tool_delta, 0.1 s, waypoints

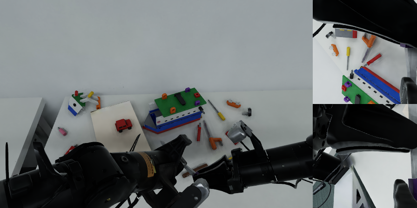R 83 398 164, -87 49 3, 40 66 64, 26. L 38 384 187, 55 71 44, -62 70 -36, 5. Camera 585, -2 73 68, 100 3 0

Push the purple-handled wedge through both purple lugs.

R500500500501500499474 L500501500500499500495
